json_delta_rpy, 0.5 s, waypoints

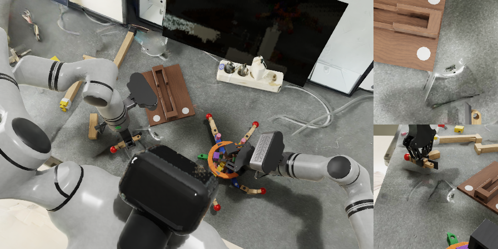R 298 -22 104, -5 71 -71, 100 8 0, 26. L 200 247 87, 1 0 -100, -53 -85 0, 15. Camera 2 -65 1013, 32 19 -93, 51 -86 0

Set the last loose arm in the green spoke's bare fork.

{"right": {"rotation": {"roll": 0.1, "pitch": 0.0, "yaw": 0.0}, "grip": 0.00}, "left": {"position": {"x": 47.6, "y": -123.0, "z": -7.5}, "rotation": {"roll": 0.8, "pitch": 0.8, "yaw": -26.8}, "grip": 0.00}}
